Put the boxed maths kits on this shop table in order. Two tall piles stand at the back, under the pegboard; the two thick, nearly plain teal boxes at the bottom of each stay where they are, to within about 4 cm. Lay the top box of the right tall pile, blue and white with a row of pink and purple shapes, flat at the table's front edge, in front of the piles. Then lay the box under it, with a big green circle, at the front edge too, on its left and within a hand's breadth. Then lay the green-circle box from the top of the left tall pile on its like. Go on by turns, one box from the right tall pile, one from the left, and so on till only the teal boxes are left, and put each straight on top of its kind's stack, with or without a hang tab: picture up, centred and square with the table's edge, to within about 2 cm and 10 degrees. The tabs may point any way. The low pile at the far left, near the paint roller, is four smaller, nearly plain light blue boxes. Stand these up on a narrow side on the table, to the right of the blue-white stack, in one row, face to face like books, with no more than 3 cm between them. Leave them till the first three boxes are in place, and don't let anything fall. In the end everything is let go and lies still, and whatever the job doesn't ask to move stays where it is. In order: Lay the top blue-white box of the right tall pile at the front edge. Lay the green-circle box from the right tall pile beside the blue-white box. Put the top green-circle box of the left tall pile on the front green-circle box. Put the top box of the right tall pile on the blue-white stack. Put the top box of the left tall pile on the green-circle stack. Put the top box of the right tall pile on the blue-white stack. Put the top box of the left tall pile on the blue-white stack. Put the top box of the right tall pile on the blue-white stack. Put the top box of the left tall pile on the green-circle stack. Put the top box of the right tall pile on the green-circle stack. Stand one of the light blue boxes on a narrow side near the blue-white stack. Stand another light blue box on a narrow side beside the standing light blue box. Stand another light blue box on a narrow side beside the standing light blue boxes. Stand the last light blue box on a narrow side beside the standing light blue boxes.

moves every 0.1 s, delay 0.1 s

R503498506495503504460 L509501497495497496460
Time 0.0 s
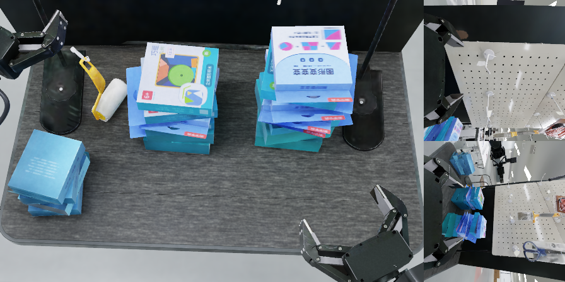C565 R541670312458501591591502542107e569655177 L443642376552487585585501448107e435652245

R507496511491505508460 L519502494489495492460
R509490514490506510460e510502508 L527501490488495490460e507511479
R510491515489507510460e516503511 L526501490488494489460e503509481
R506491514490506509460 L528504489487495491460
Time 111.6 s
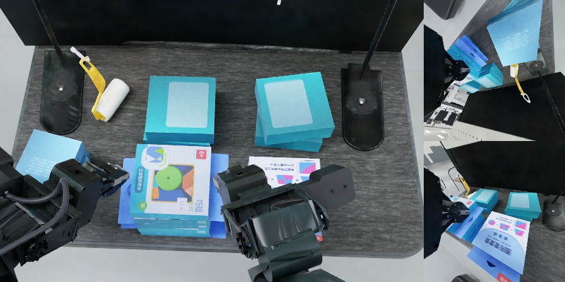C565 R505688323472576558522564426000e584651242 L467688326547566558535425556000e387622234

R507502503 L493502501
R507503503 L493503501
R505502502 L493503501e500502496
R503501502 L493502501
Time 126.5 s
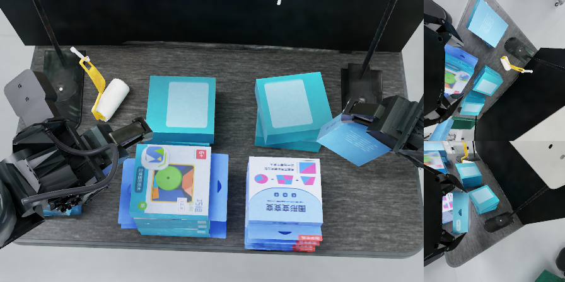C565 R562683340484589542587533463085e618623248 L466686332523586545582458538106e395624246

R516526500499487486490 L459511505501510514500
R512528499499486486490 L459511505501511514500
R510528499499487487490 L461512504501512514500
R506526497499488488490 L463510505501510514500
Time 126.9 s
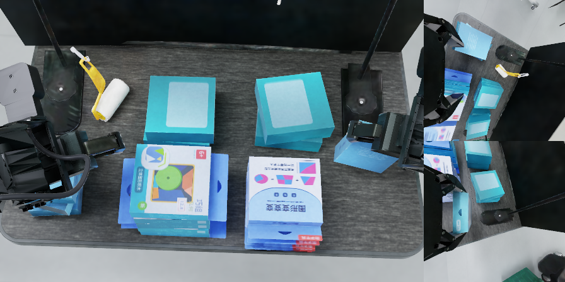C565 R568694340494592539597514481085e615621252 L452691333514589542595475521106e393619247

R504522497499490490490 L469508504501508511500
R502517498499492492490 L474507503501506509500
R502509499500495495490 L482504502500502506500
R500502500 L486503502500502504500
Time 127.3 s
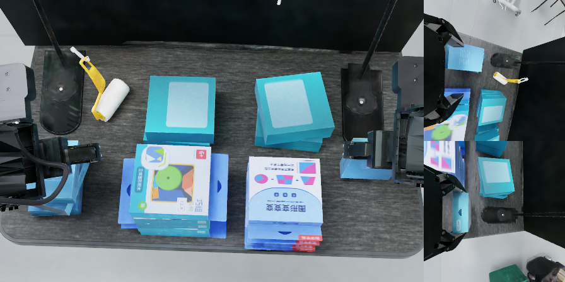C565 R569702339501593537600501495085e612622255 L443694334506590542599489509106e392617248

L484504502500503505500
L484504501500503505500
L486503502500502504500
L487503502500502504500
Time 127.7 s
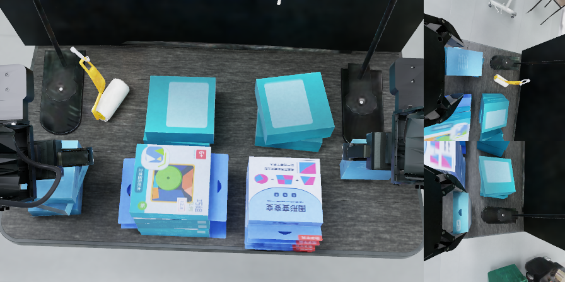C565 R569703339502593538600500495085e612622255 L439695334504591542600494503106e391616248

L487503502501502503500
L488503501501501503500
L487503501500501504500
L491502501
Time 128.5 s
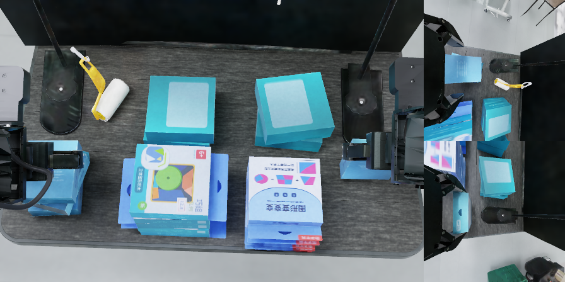C565 R569702339502593538600500496085e612622255 L435697335501591542600500499106e391615248

L497500500
L497500500
hold
hold
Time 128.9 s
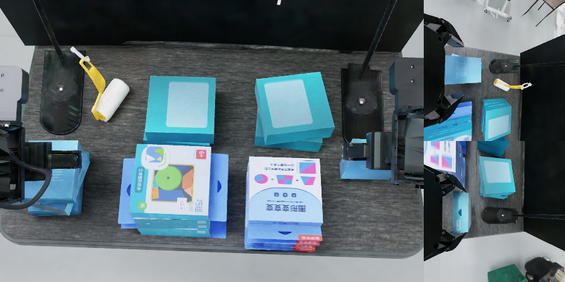C565 R569702339502593538600500496085e611622255 L434697335500591542600500499106e392615249

hold
R501508504 L499511506
R501516508 L499522511
R500517506 L501527512
R501513505 L500526512
R501509504 L501522507
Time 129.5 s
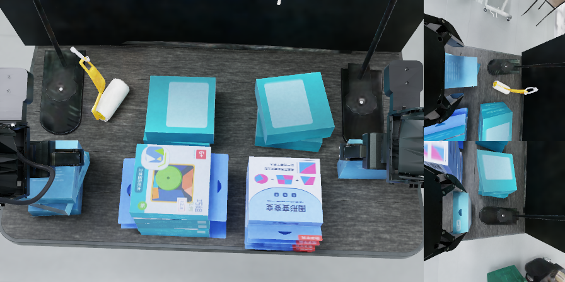C565 R569708341502593538600500496085e609623257 L433705339500590543600500499106e395618251

R501506502 L502518504
R500505500 L502513501499500500484
R500505498 L502508500499500500484
R500504497499500500517 L502504500500501499469
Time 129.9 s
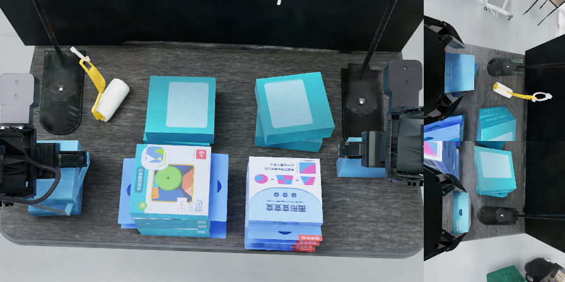C565 R570709343502592538600500496085e607624258 L433711341499591542600501500098e398621253

R500504497499500500517 L502502500500501499478
R500502497499500500519 L501501500500500500486
R499500498499501500509 L501500499500500500487
R499493496 L501497499500500500487
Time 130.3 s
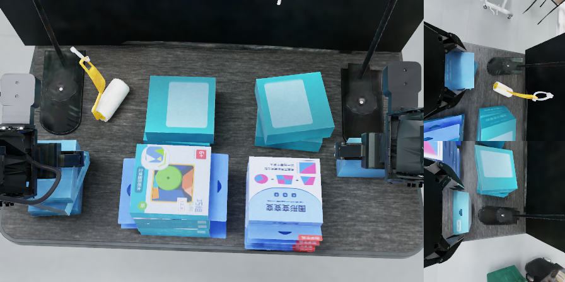C565 R570709342502593538600500496104e608624257 L433711341500591542600500499085e398621254

R499487495 L501494499
R500487494507500501500 L500484500
R499491493512500500500 L501477502
R498496488510499500500 L501476504
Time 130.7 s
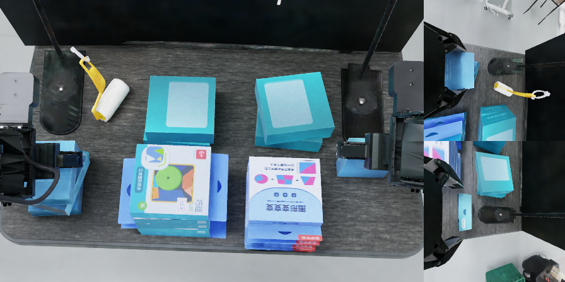C565 R570705341503590544600500495106e612623254 L433708340500591542600500499085e397620253

R497497493505499501500 L501486502
R499496494508500500500 L500494502
R499493494512500500500 L501498501
R498496488509500500500 L501498501
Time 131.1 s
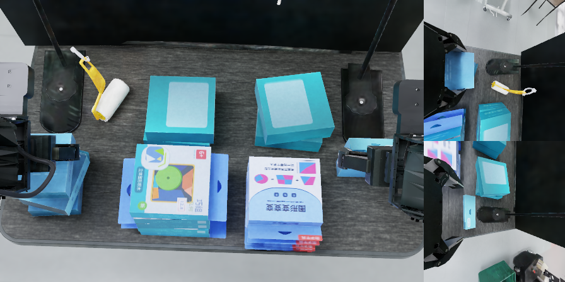C565 R570703338503583556600500495106e617625247 L433704341500591542600500499085e396618253

R498498492505500500500 L501498501
R498499494504500500500 L501498501
R500497495507500500500 L501498501
R500497492507500500500
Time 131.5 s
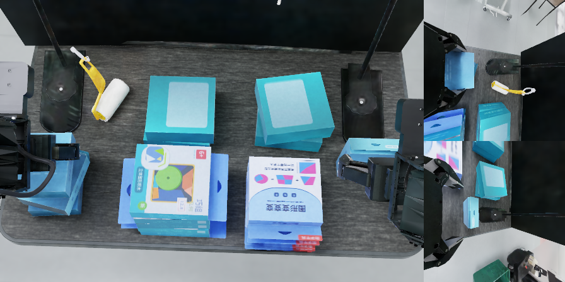C565 R569701336503577564600500495106e620625242 L433703341500591542600500499085e396618253

R499498491507500500500
R499498494506500500500
R500501495
R501501498
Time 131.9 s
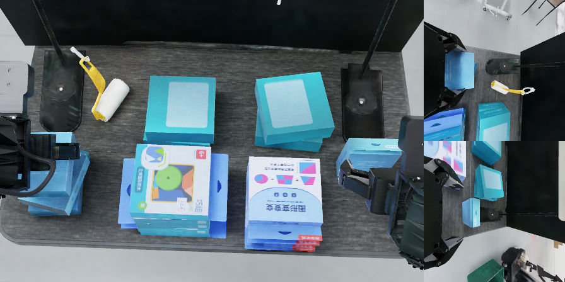C565 R569700334503571571600500495106e622626238 L433703341500591542600500499085e396618253

hold
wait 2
R492493498498504507500 L512493500500495495490
R485486496497508513500 L523486501499490489490
R482481497498510515500 L529483502500488487490
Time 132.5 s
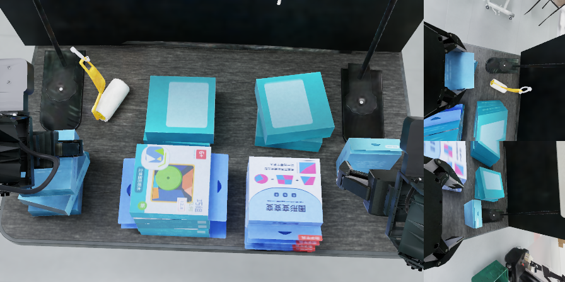C565 R567698332501572569599507491106e622626237 L436701341503591542600495505085e396618253

R481482496498511516500 L530482502500487487490
R480482496498511516500 L532483500499488486490
R479482496497510516500 L531484501500488486490
R479481495497510516500 L532484501500487486490
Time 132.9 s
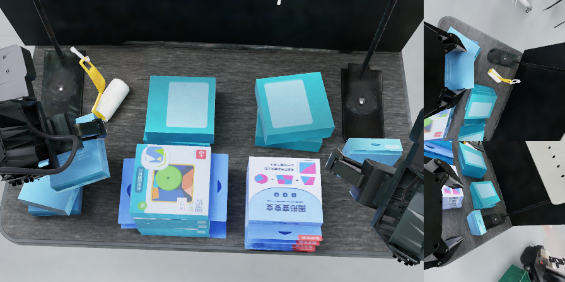C565 R559691331495574567592529475106e621628236 L449693342513589543594475524085e397621251

R480481496498511516500 L533485499499487486490
R479482495497511517500 L534486499499488487490
R479483494497510517500 L534487499499488487490
R479482495498510516500 L535487499500488486490
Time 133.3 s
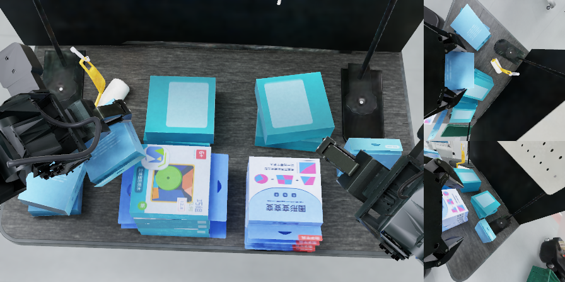C565 R551684328488575565578548459106e620631234 L462686343521586546581458542085e399625250

R479482494497511516500e489517493 L535488499500488486490e515523494
R479482494497511517500e487518493 L536489498499488486490e519525494
R480482495497511517500 L536490498499487485490
R480483495497510516500 L536492498499487485490
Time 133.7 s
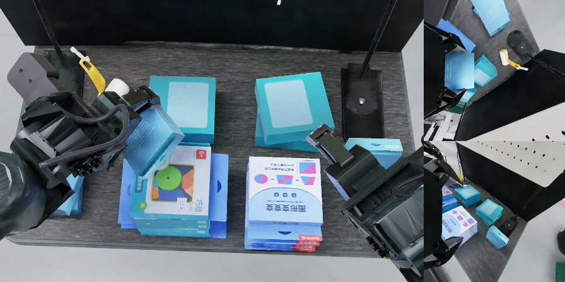C565 R543676326480574564556562446106e615637232 L475680343529581551561444555085e405634249

R479482495497510517500 L537494497499488486490
R479483494497511517500 L538495497499488486490
R479482494497511516500 L538497496499488486490
R479482494497510516500 L538500496500488486490
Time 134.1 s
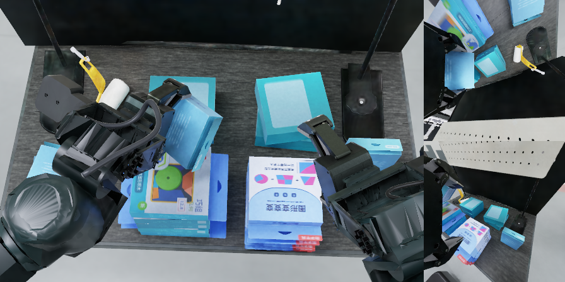C565 R534669324473571565531570436106e608644230 L490677343535575556537434565085e416643247

R480482495497510517500 L539503495499487486490
R480482494497511517500 L538508494499487485490
R480482494497510516500e468519494 L537512493499488486490
R487490496498505509500e479512495 L521511494498493492490
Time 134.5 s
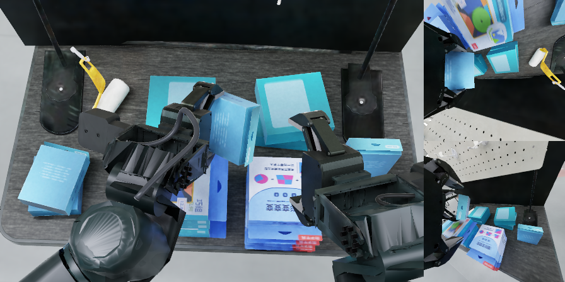C565 R526662322467567567503571430106e598650229 L504678343538567564509429570085e429651245

R493505507499502503500 L513502493
R494513514 L507496494
R494513514 L510494492
R495510512 L509496493
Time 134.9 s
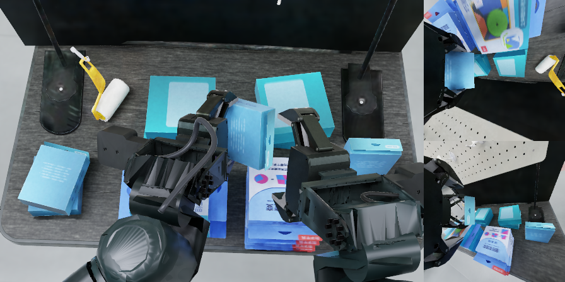C565 R522664324466566567497571429106e592654229 L509678340539566564503429571085e435653243

R497506507 L505498496
R497504505 L504499497
R496505506 L504498497e497497505
R496505506 L504498497e497496506
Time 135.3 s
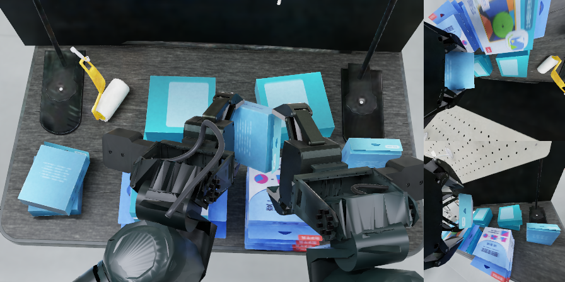C565 R521666327466566567496571429106e590654230 L511677338539566564503430571085e436653243

R497505505 L503497498
R496505505 L503498498
R497503503 L502499498
R498502502500500500481 L502499499
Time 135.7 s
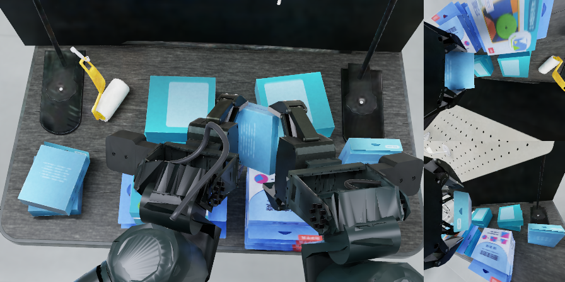C565 R520668329466566567496571429106e589654231 L512676338539566564503430571085e435652244

R498502503500500500481 L502499499
R497502503500499500470 L502499499e497497505
R497502502500499500481 Le496496505
R499502501500500500486 L501498500
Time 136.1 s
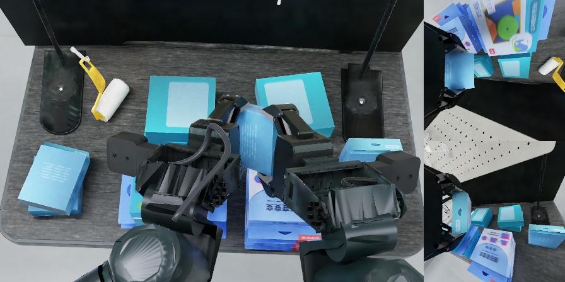C565 R519669330466565567497571430085e588654232 L513676337539567564503430571085e435652245

R499502500500500500487 L502498499
R499502500500500500487 L502498499
R500502499 L503499499
R500502499 L503499499
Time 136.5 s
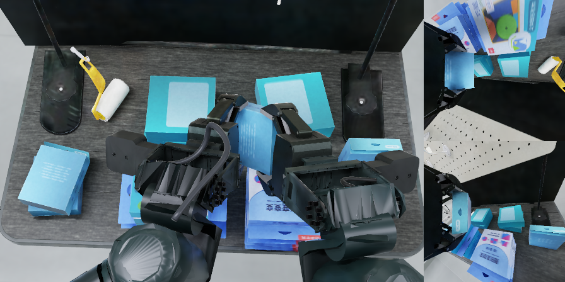C565 R519669331466565568496571430085e588654232 L512676338538566564503430571085e434652245

R500502500 L502499499
L502499499
L502499499
L502499499
L502499499
R500502500 L502499499
L502499499
L502499499
L502499499500501500522
L502498498500501500522
L499498498500500500517
L493501499500499501505
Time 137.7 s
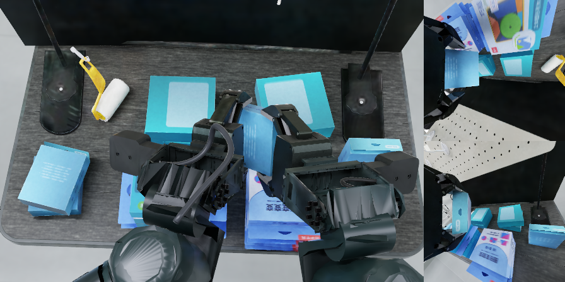C565 R519669331466566568496571429085e589654232 L514675337540566564504429570104e434652245

R511499499500494495490 L489492490
R522499497499489490490 L483483481
R520496502500495493490 L489489487
R519496501501493493490 L481503495502504506500
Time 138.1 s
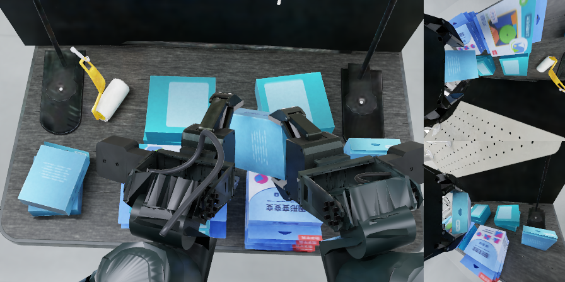C565 R524670329466569563509570429085e596651232 L511670332540565564504429570106e430651244

R526500498500488489490 L469512497504509513500
R537499501500488486490 L461515499505510516500
R534499500500487486490 L462514499505511515500
R533500500501487486490 L463514499505511515500
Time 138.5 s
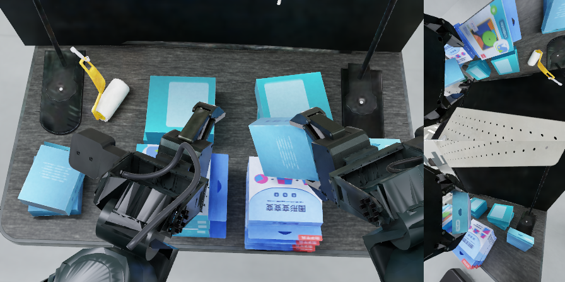C565 R534671328466575556532566432085e608643233 L501673330538568563525427563106e418646242

R534502500500487486490 L462514499505510515500
R534504501500487487490e521479499 L463514499505511515500
R535505502500488486490e518480499 L462514499506511515500
R534507501500488486490 L461515500506510515500
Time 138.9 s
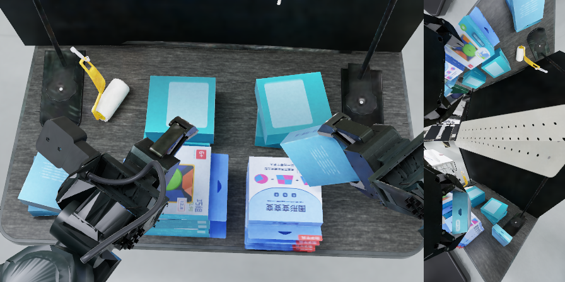C565 R548673327471582550558556441085e618633233 L488678329535570562550430550106e404638240

R532508501500487486490 L461516500505510516500
R531512500499487487490 L461515500505510516500
R530514501499487487490 L461514500506511515500
R528517502500488486490 L461515500505511515500
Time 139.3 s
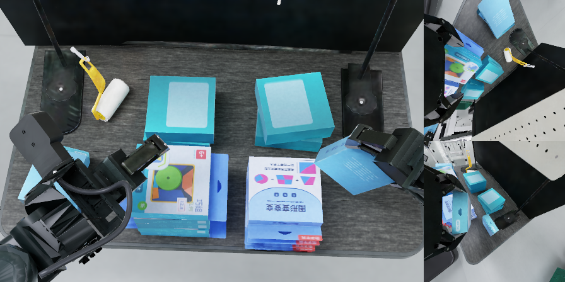C565 R560678326478587544579542455085e623626234 L475683328531571563572439534106e394629238

R526520503500488486490 L461516500505510516500
R520524503499487486490 L462514500506510516500
R516526505499487486490 L462515499505510515500
R507528505499486487490 L461515499505510515500
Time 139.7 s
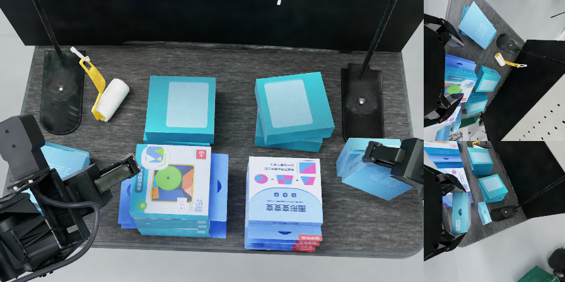C565 R570687327489591540593524472085e623623238 L462689327527572564588454515106e388621236

R503530505500487487490 L461514499505510515500
R497530506500487487490 L462514499505511515500
R493529506499487487490 L462514500506511515500
R494515505499493492490 L464514499505509514500e495494491
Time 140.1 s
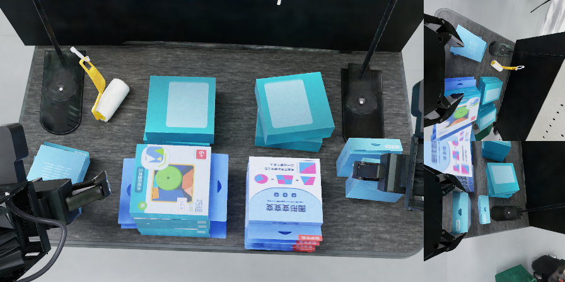C565 R570700329499593538600504491085e618626244 L449695326524572565596473495106e384616233

R498503502 L469512498504507512500
R502499502 L475509499503505509500
R502499501 L483506500501502505500
R501499501 L485505500501502505500
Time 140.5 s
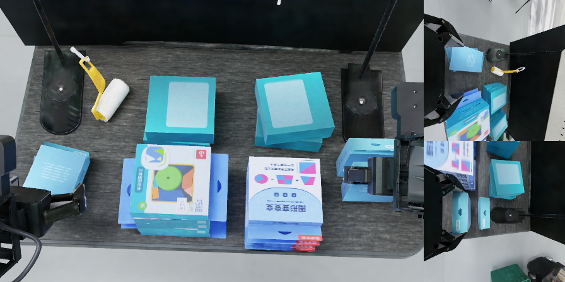C565 R569703329502593537600500495085e615627247 L439699325521571567598488483106e383614231

R501499501 L485505500502503506500
L484505500502503505500
L487504500501502504500
L487504500501501504500
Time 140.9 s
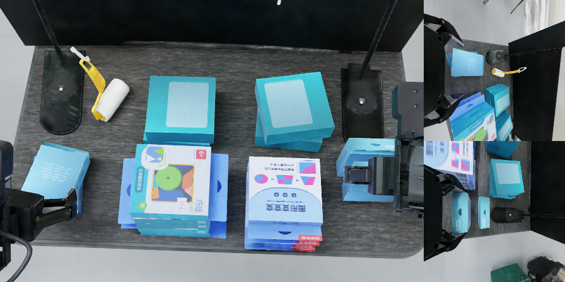C565 R569703329502593537600500495085e615627247 L436700325520571568597494478106e382613230

L488504500501502504500
L487504500501502504500
L487503500501501504500
L491502501
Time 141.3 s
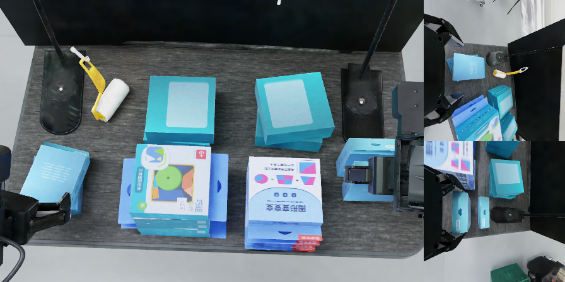C565 R569703329502593537600500495085e615627247 L433701325519571568597499474106e382613230

L494501501
L495501501
L495500501
L495500501
L495500501
L496500501
